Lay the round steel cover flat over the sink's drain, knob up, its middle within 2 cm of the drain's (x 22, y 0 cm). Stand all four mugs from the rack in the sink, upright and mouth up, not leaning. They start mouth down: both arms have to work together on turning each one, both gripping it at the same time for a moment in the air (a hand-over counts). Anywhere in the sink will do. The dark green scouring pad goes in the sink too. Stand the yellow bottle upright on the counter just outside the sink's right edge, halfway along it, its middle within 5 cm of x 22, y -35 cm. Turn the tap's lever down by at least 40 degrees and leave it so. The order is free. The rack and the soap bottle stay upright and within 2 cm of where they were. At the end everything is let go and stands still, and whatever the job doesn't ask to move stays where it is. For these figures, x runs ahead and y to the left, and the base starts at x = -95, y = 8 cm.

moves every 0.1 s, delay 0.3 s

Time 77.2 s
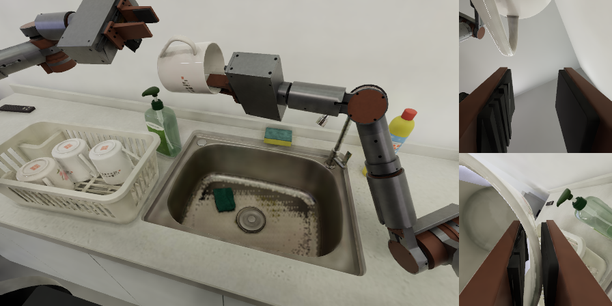C543 R488554361412509547532584543009e589609297 L465524355594490468523450584025e337558335 E515542

R518588507505495470492e524506500
R530602506504493466492e528506499
R542609502503490463492e531505499
R555612497501488461492e533504498
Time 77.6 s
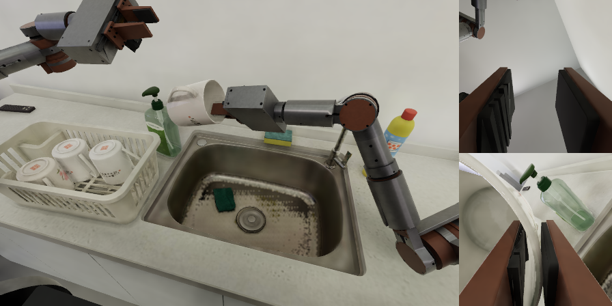C543 R491577363416531545552569550009e595610297 L465524355594490468523450584025e337558335 E515542

R567609491499486462492e534504497
R576601486496484464492e534504495
R581591481494484466492e532502495
R581577478492485470492e531501494
